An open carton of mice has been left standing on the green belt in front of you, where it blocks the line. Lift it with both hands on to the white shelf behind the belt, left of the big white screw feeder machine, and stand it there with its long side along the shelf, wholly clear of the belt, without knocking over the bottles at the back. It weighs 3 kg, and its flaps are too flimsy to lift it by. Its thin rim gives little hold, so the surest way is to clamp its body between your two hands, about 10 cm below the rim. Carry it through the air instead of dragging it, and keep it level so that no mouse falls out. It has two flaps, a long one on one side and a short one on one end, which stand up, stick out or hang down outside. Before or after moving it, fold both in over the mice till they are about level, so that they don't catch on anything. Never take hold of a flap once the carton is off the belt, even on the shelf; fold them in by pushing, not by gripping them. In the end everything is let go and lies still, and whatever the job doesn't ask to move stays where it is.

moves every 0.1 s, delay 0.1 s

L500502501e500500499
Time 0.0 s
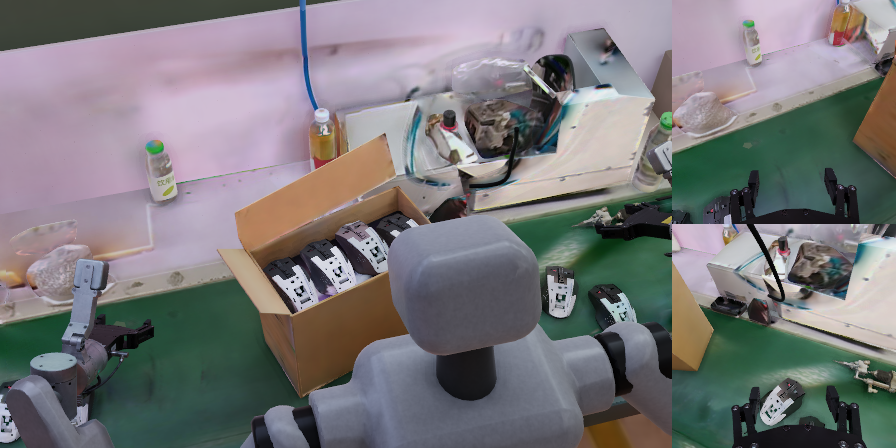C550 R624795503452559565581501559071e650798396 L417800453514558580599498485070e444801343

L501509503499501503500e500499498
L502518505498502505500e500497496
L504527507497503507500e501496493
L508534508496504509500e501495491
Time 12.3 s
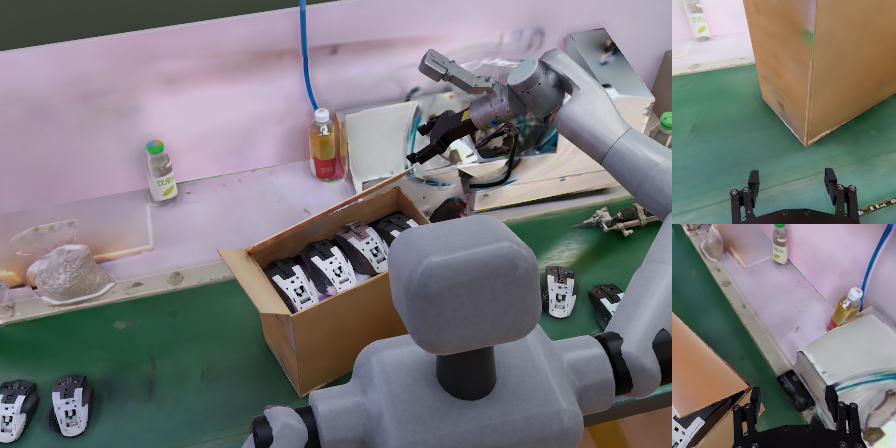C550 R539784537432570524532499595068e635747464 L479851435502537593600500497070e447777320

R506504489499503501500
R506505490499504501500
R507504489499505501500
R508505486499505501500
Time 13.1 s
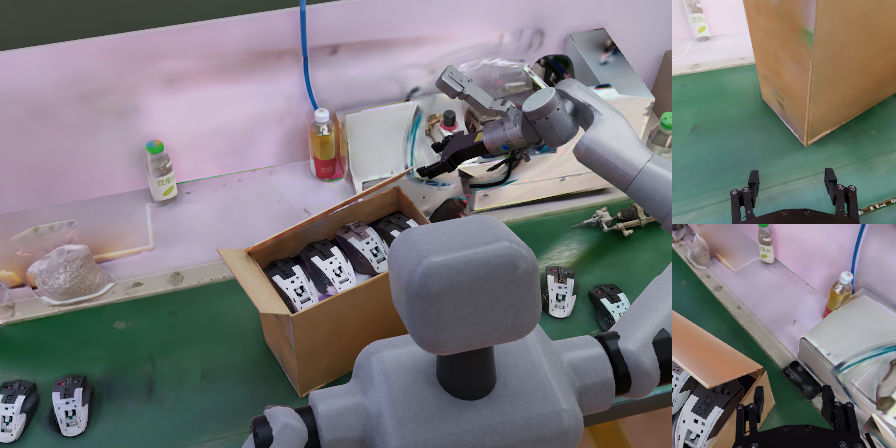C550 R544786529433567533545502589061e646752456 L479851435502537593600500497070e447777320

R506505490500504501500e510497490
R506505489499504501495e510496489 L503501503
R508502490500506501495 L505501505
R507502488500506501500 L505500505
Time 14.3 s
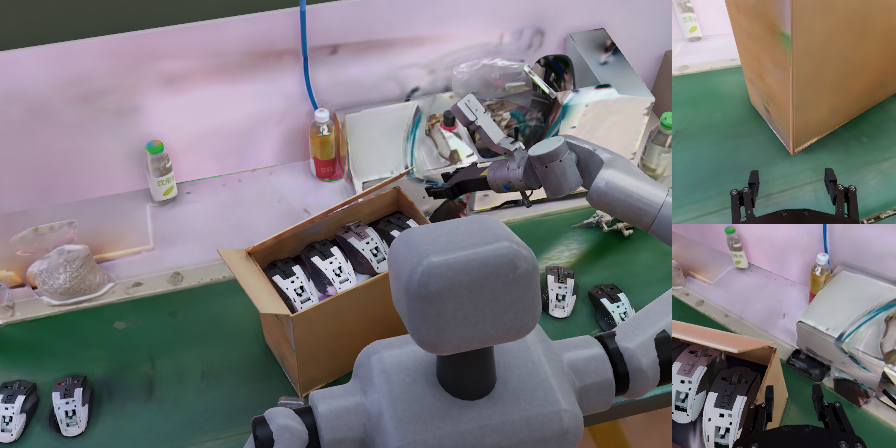C550 R547789518440564549567506574039e654754447 L485851440503537593600500497070e450783320

R489502494499503501500 L504500504
R489502495499502501500 L503501503e499505503
R489501496500502501500 L502500503
R491501496 L502501502
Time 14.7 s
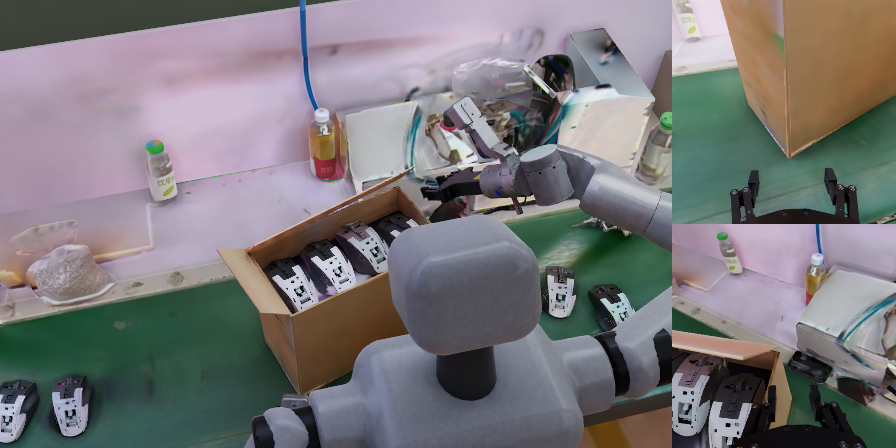C550 R544790518443563552572508569036e653755449 L486851441502537593600500498070e451785321

R491501495500501501491 L502501502
R493501497500502501491 L502501502
R492502496499501501494 L502501503
R492502496499501501500 L502501503
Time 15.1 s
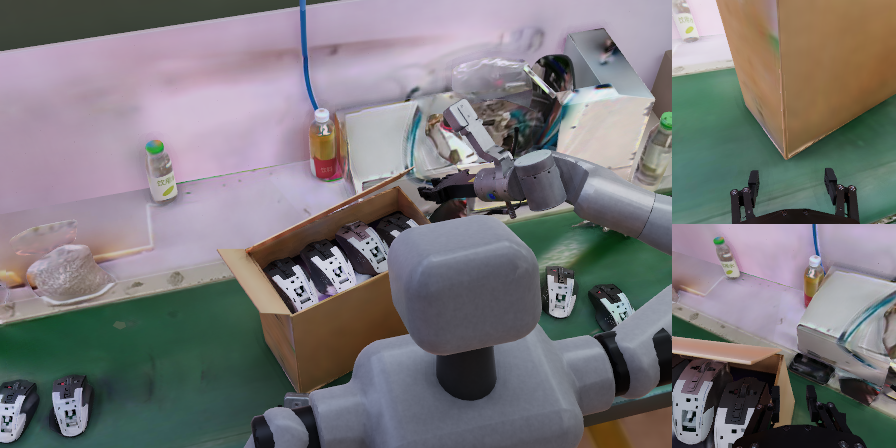C550 R543790517444562554574508567028e652756450 L487852441503537593600500497070e451786321

R492502496 L502500502
R492502496500501500500 L502500502
R493502496500502500500 L502501502
R492502495499501501500 L502500503
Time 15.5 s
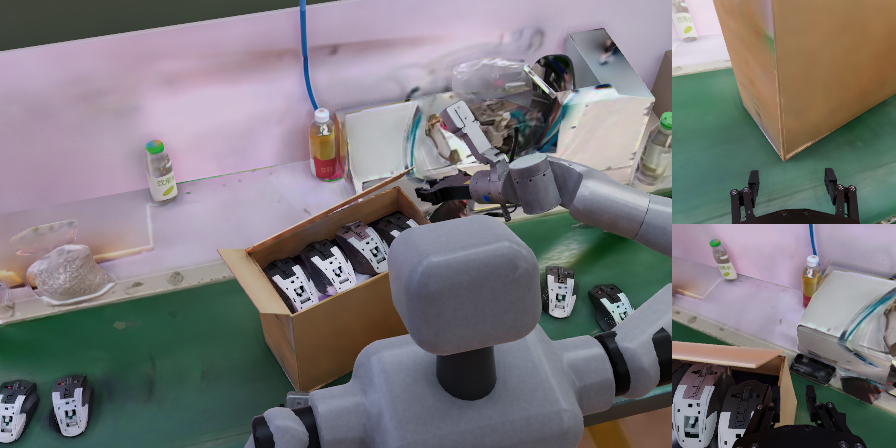C550 R541790517445562556576509565027e651756451 L488852442503537593600500497070e452787322

R492502496499501501500 L501501502
R492501497 L501500502
R492501496500501501500 L502501502
R493501497 L502501502
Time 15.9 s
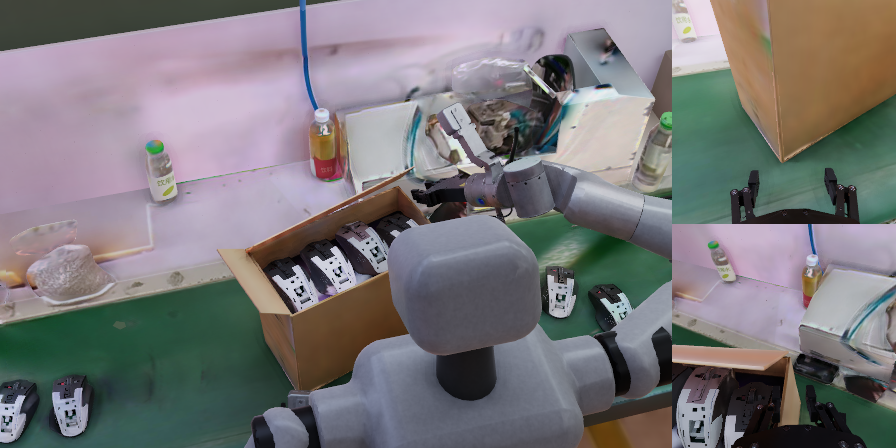C550 R540791516446562557578510562027e650757452 L489852443503537593600500497070e452788322

R494502496
R496501497
R497501498
R497501498
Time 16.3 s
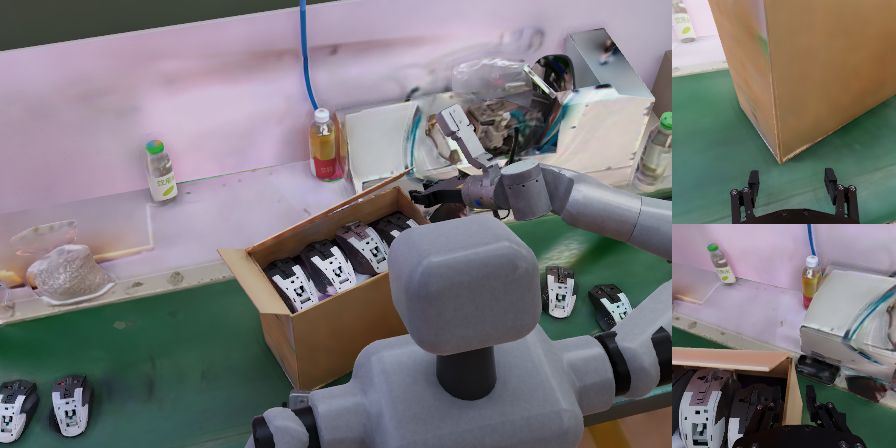C550 R539791515446562558578510562027e649757453 L489852443503537593600500497070e453788322

R497501498
R497501498
R497501498
R497501498
R497501499
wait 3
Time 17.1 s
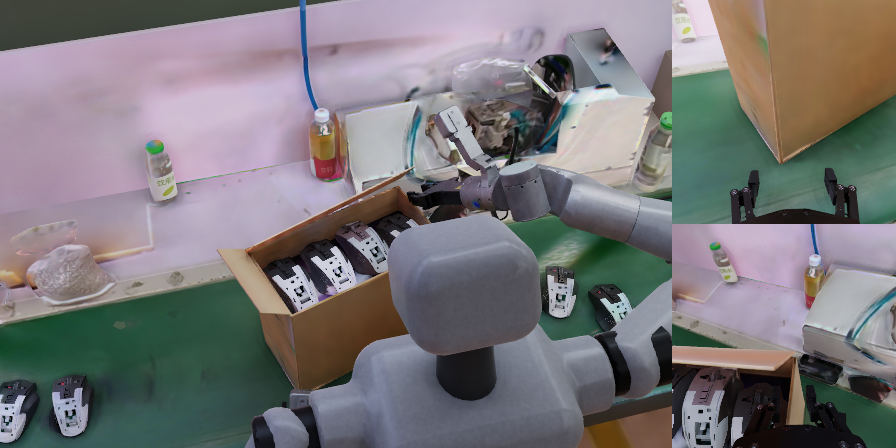C550 R538791515446562557578510562027e648757453 L489852443502537593600500497070e453788322

hold
R497503503503504498500 L500502504500500500476
R494507506505508496500 L500504508500500500476
R489509502505507496500 L500505509500500500485
R491506500503503498500 L500503506
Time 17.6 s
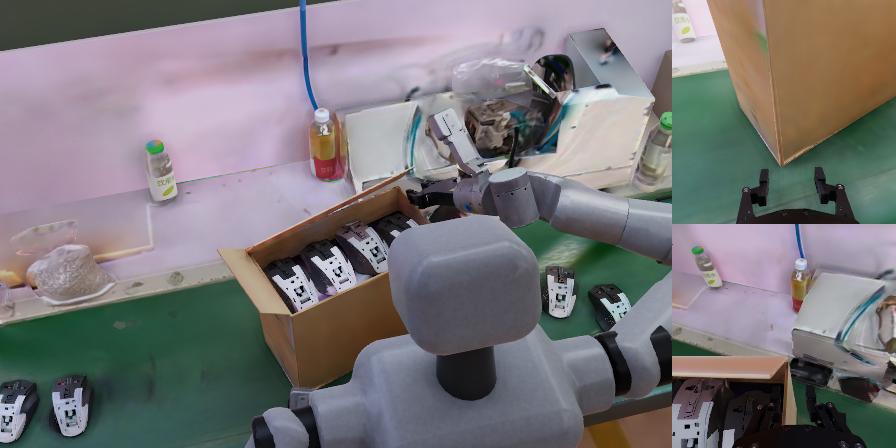C550 R537793517454560565583504556027e646759456 L489853445502537593600501497048e454790323

R493506499501501499500 L501503504500500500489
R496507503 L501504504500500500489
R496508503501502499500 L501505504500500499493
R497508504 L501504504
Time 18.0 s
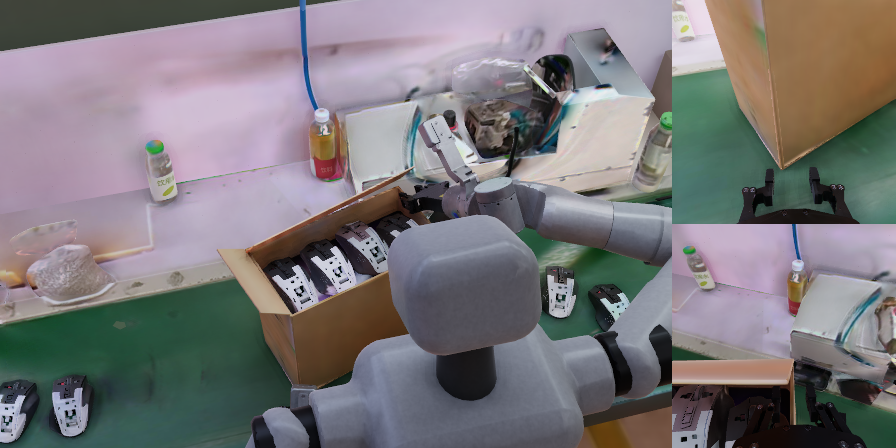C550 R535795518457559568585501553027e642761458 L489855447502537593600501498037e454792324

R496507502501501500500 L500503503
R498506503501501499500 L500503503
R499505501 L501502503
R499504501 L501502502
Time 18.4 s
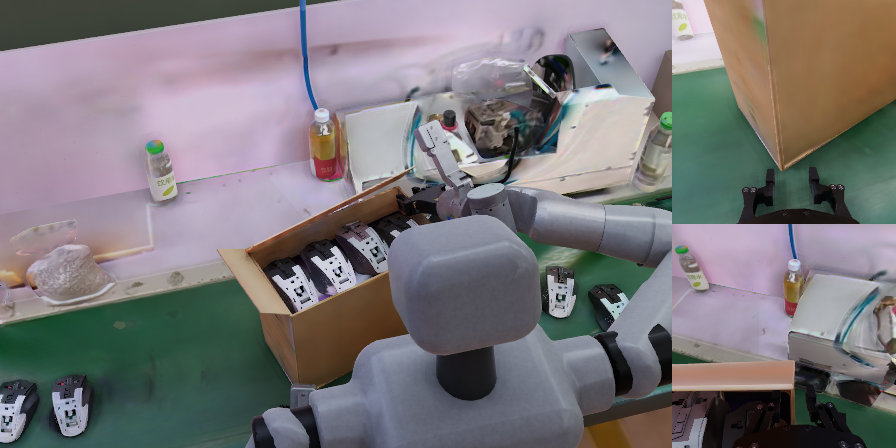C550 R534798519458559569586500552027e640762460 L489856448502537593600500498037e455794325

R499504502 L501502502
R499505502 L500502501
R499504502 L500502502
R499504502 L500503501
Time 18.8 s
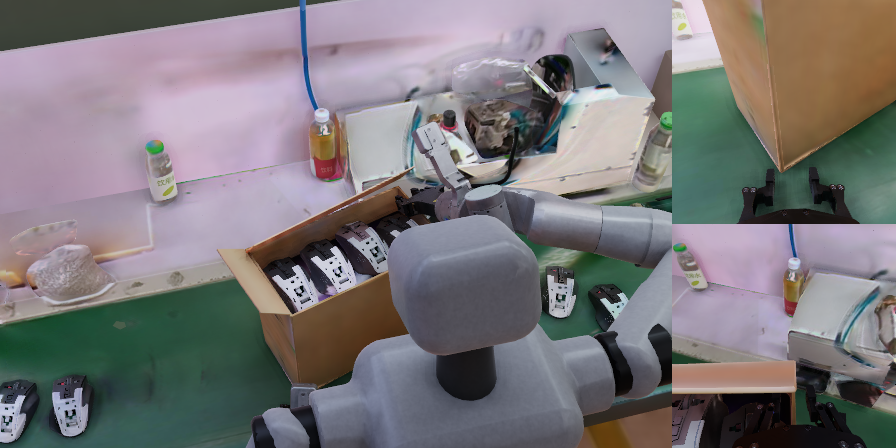C550 R534799520459559570586499552027e639763460 L489857449502537593600500498037e455795325

R499504502 L501502502
R499504502 L501502501
R499504501 L501502502
R499504501 L501502501
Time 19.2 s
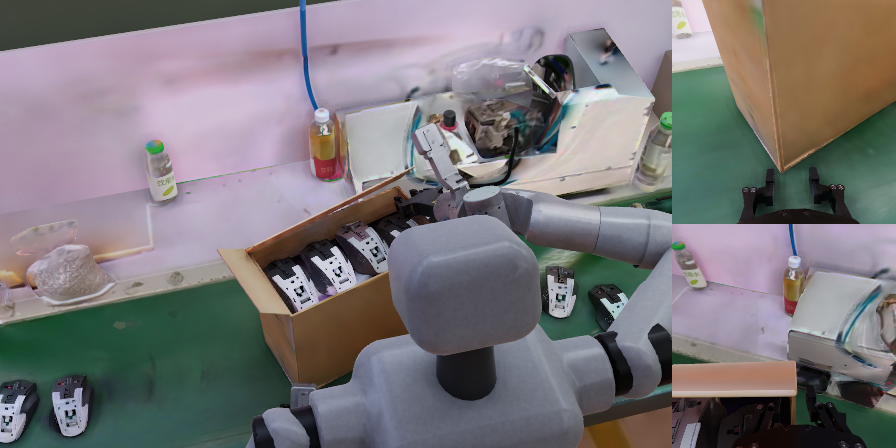C550 R533801520459559570586499551027e639763460 L489858449502537593600500498037e456796326

R499505502 L500502501
R499505502 L500502501
R499504502 L500503501
R499503501 L501503500
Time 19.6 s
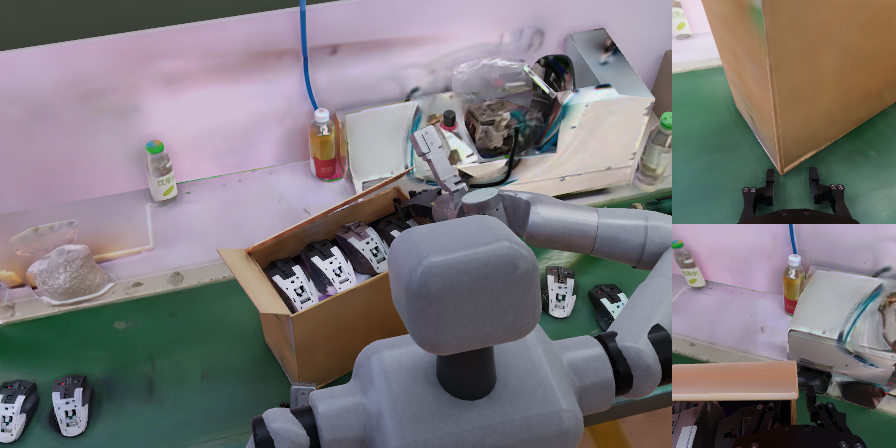C550 R533802521459559570586499552027e638764460 L489858450502537593600500498037e456796326

R500502501500501500473 L501503499
R500502500500501500473 L500503499
R500502499500500500485 L500503499
L500503498
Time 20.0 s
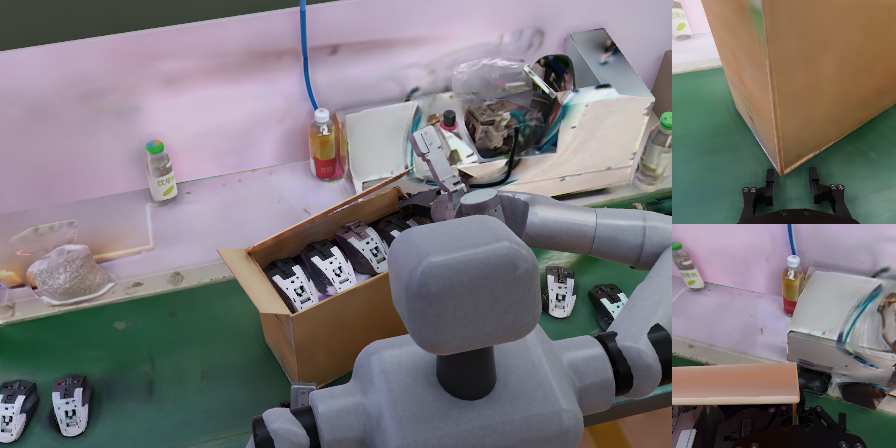C550 R533802521459558570586499551005e638764460 L489858451502536593600500498036e456797326

L500503498
L500503498
L500503499
L500503499
L500503498
L500503498
L500503498
L500503498
L500503498
L500503499
L500503499
L500502499
L500502499
L500503499
L500503499
R501507499 L500501498
R501512499498500500496 L501499498
R499511503495500498496
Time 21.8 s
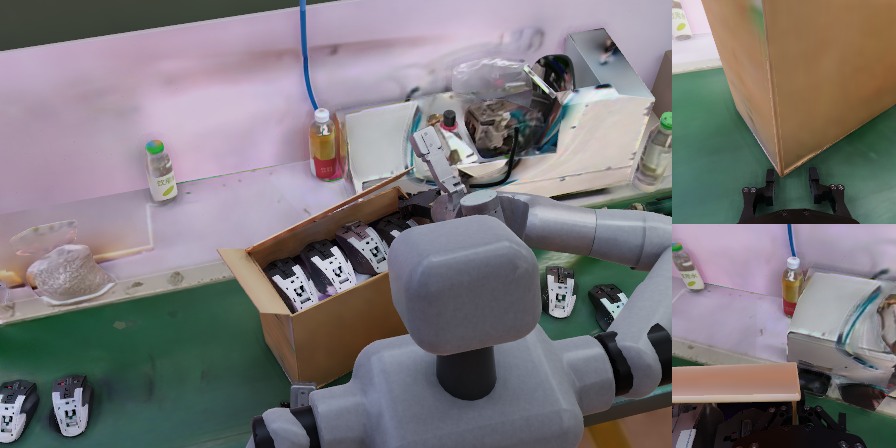C550 R533802521459557571586499551005e638764461 L489858450502536593600500498036e456797326

R497510508493500497496 L500499500
R495510510492500496496
R496510510492500496496 L500499501
R496510510492500496496 L500499503
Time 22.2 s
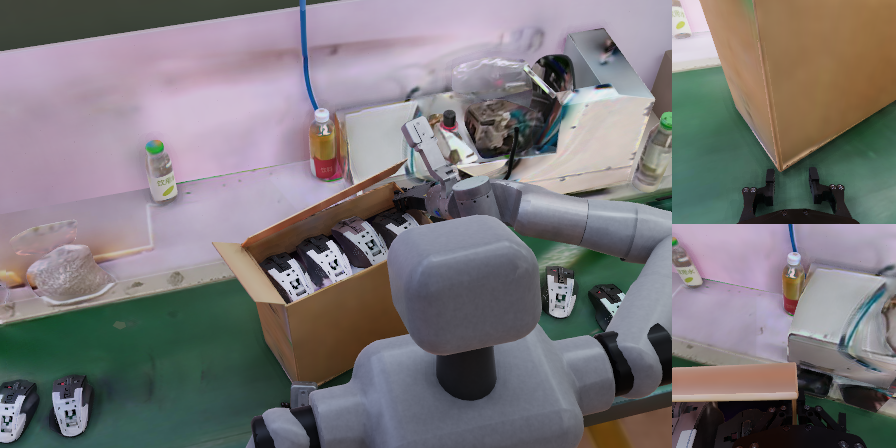C550 R530802525461563567586500551005e634763463 L489858450502537593600500498036e456796326

R496509510493500496496 L500499504
R496509510493500496496 L500499505
R496509510493500496496 L500499506
R498509506495500497496 L501499505
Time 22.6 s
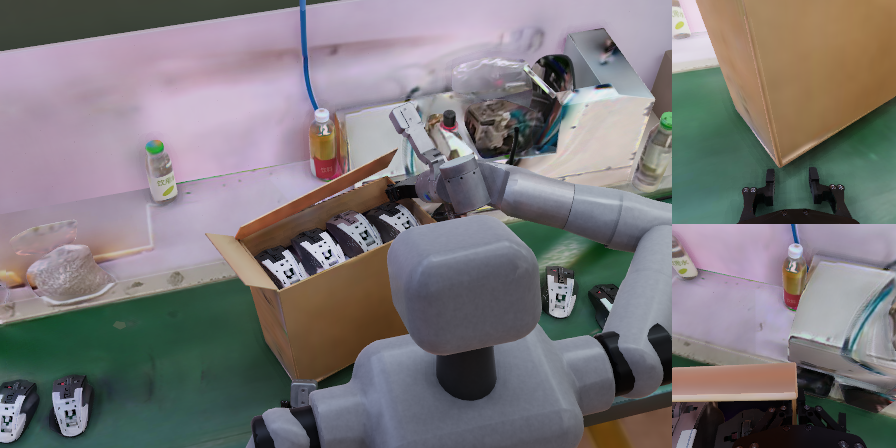C550 R528803530463569562586500551005e628762467 L489858451502537593600500498036e456797327

R499508505495500497496 L501499506
R498508506494500497496 L501499508
R499508504496500497496 L500499506
R501507500 L500499507
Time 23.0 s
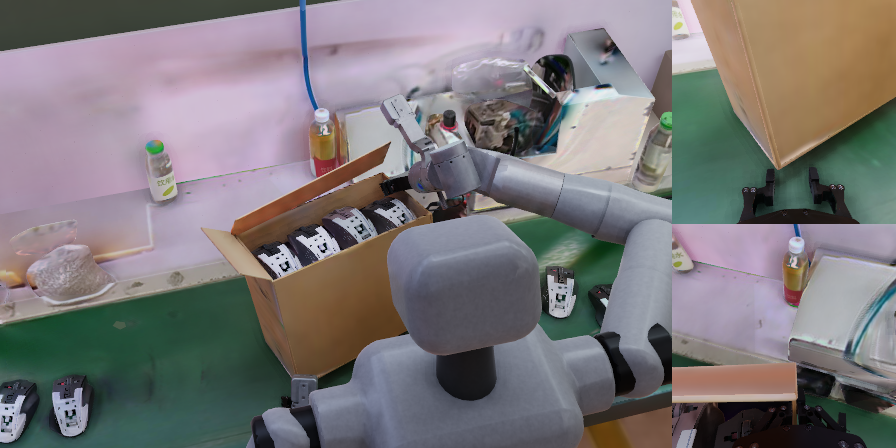C550 R526804532466574558586500551005e624760469 L489858454502537593600500498036e457799328

R502506499 L500499508
R502506499 L500499509
R502506498 L500499507
R502506498 L500499507
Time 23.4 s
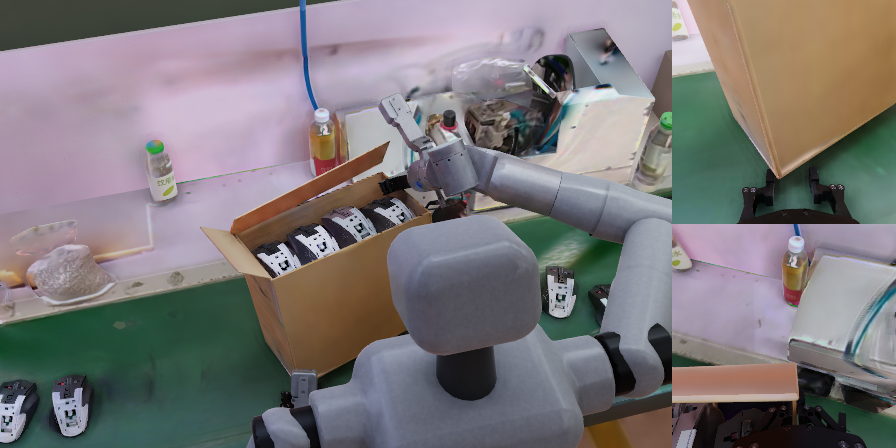C550 R526804533466574558586499551005e623760469 L489858456502537593600500498036e457800329

R502506498 L500499506
R502506498 L500499506
R502506498 L501499506
R502506498 L501499505
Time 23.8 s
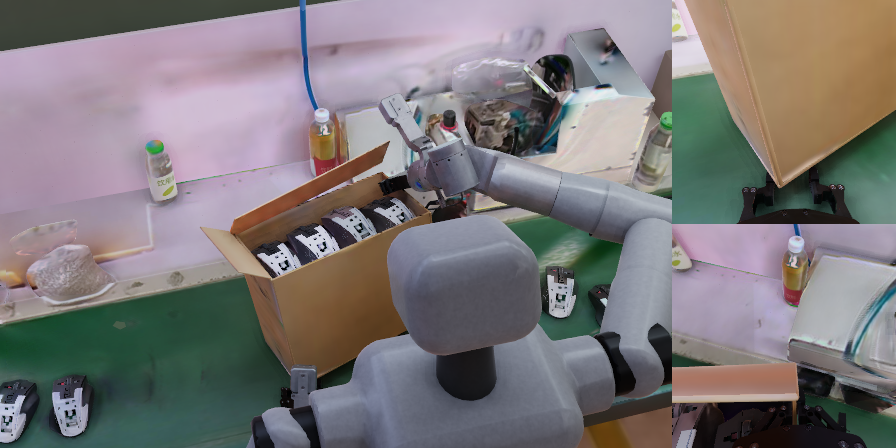C550 R526804533466574558586499551005e623760469 L489858458502537593600500498036e457802330

R502506498 L500499505
R502506498 L500499504
R502506498 L500499504
R502506498 L500499504
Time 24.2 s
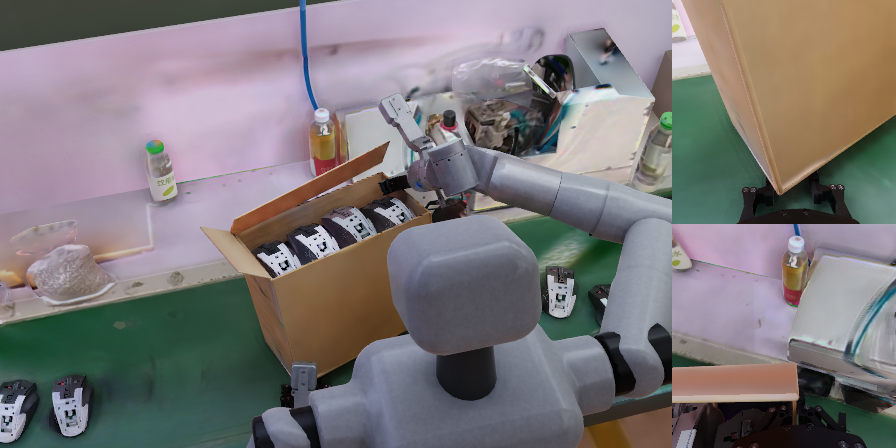C550 R526804533466574558586499551005e623760469 L489858460502537593600500498036e458803331

R502506498 L500499505
R502506498 L500499505
R502506498 L500499505
R502506498 L501499505
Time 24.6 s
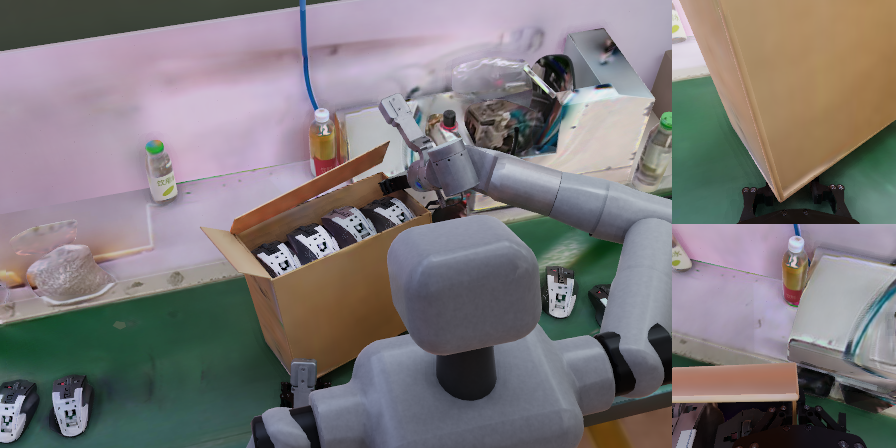C550 R526804533466574558586499551005e623760469 L489858461502537593600500498036e458803332

R502506498 L501499505
R502506498 L501499503
R502506498
R502506498
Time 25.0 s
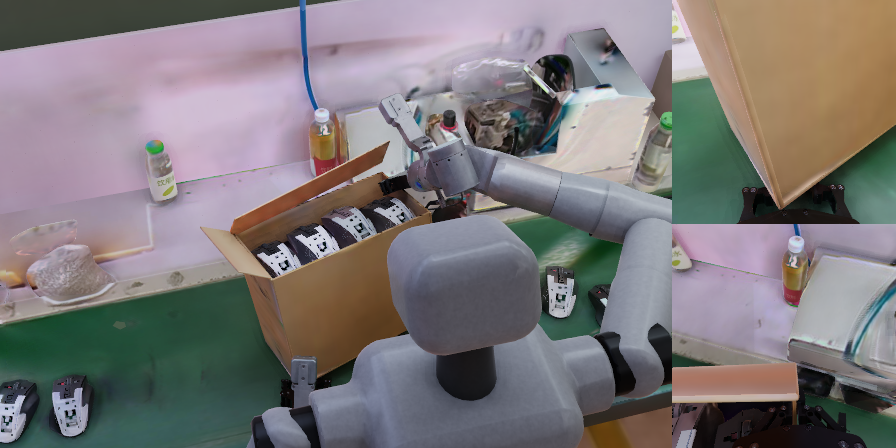C550 R526804533466574558586499551005e623760469 L489858462502537593600500498036e458804333

R502506498
R502506498
R502506498
R502506498
R502506498
R502506498
R502506498
R502506498
R502506498
R502506498
R501501497 L500495502500500496500
R499495496499500500496 L500490503500500492500
R499490496 L498486503500500495500
R498485497501499501496 L497483504
R498480497502499502496 L497478506503499500500
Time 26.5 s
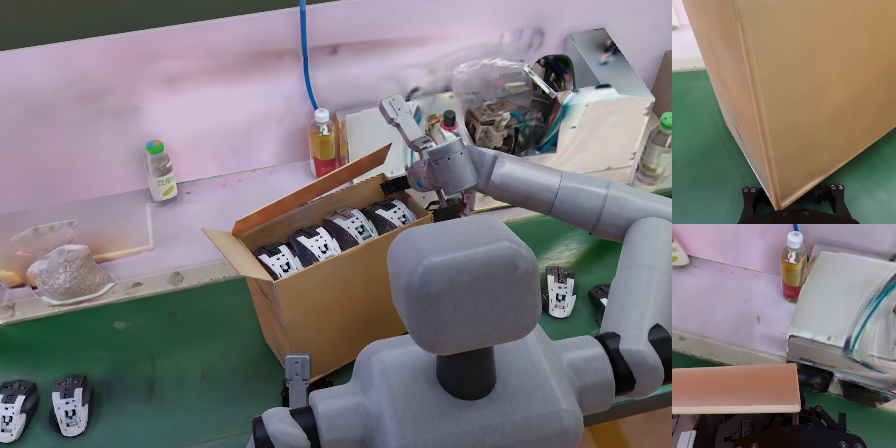C550 R527804531468576557586499550005e623760469 L490858462506541591600492497036e458803332

R497476498503499503496 L497474508505499500500
R494473499504500503496 L494472511505500500500
R492474498504501503496 L491473512505501501500
R488478498504502503496 L487477512506502501500
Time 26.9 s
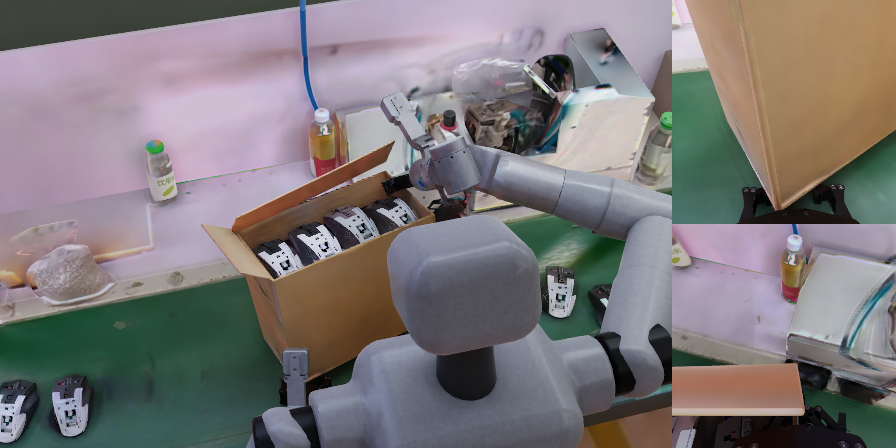C550 R527800530468575558587498550005e624758469 L488855462505542591600493498036e456802332

R485481497504501503497e494488504 L485481512506503500500
R484483496504501504497e494486504 L484483512505503501500
R486483496504500503497 L486483512505502501500
R486484496503500503497 L487483512505502501500
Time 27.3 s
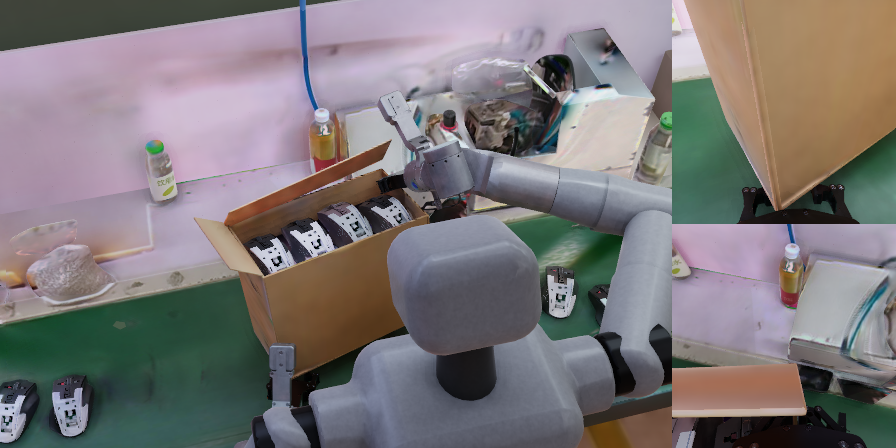C550 R525798529470573562589498546005e622756470 L483854463508542590600493494036e452800333

R486485495503501503497 L486483513506502501500
R485485495504502503497 L483483514506502501500
R484485495504501503497e492487504 L484483513506502501500
R485486496503501503497e492485504 L485482513506503501500
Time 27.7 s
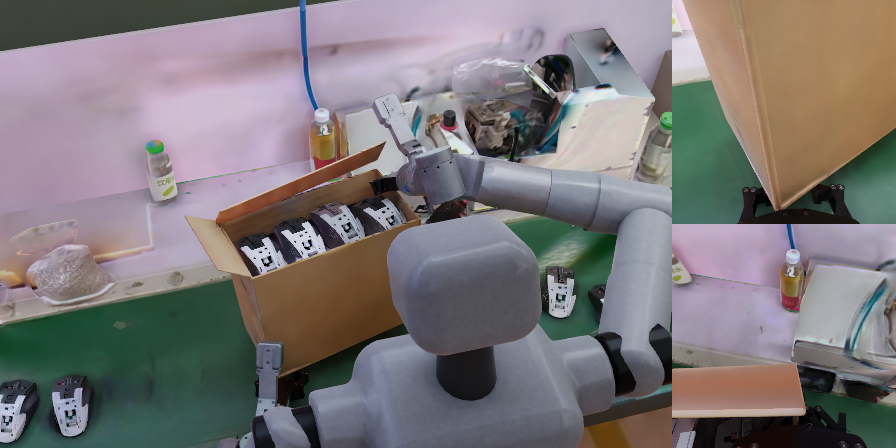C550 R522797527471571564590498543005e619755471 L478854464511542590599494491036e448798334

R485483496504501503497 L486481514506503500500
R484483496504501503497 L484480515506503501500
R485484496504501503497 L485481514506503501500
R485485496504501503497e491485503 L486480514506502501500
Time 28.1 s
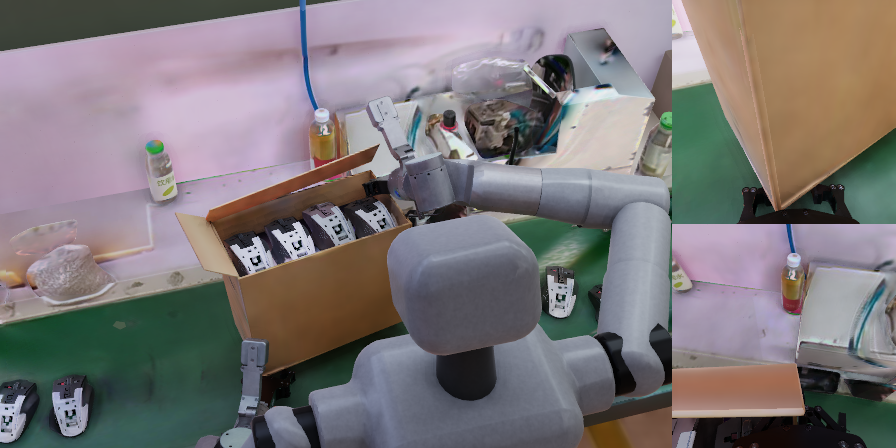C550 R519796525473569567592498540005e616752472 L473855465514542590599495487036e445796335

R485485496504501503497e491482503 L486480515506502501500
R485482497504500503497 L486480515506503501500
R485483497504500503497 L486479515507503501500
R486485498504501503497 L486480516506503501500
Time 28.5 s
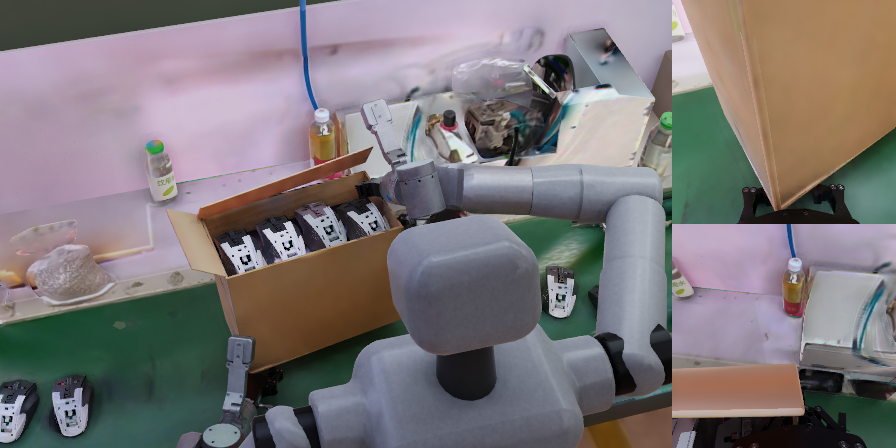C550 R516795524474568569593498537005e613749473 L467855467517542589599495484036e442794337

R485485499504501503497e488485502 L486481517506503501500
R485485500504501503497e488482502 L486480518506503501500
R486484500504501502497 L488480518506503501500
R486484503504501503497 L488479520507502501500
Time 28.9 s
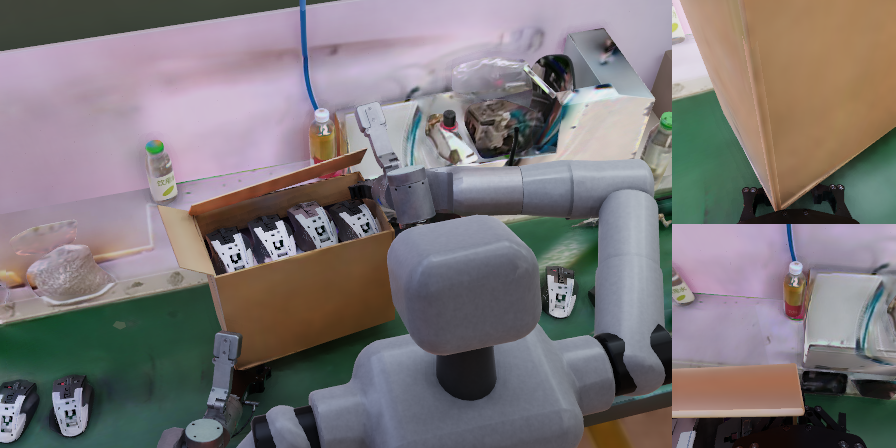C550 R513794523476566571594498534005e609746474 L462855469520543588598496480036e439793339

R487486505503501503497 L488479521507502501500
R488486506503501503497e490486501 L489479522506502501500
R488486505503501503497e491484500 L490480521506502501500
R488485507504500502497 L492480521506502501500
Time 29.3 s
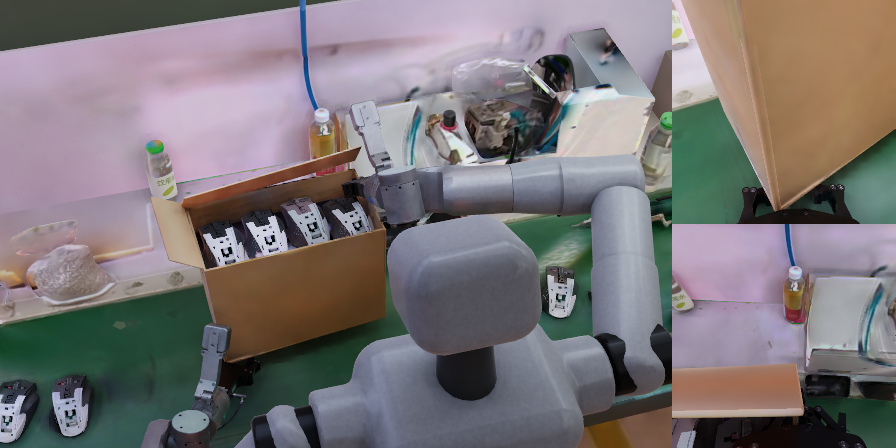C550 R511794524478565573595498530005e605744474 L457855473521542588598497478036e437793342

R488485510504499502497 L493480523506502500500
R489486511503500503497 L493480524506502500500
R490487510503500503497 L494480523506502501500
R490487511503500502497e493490500 L495481523506501501500
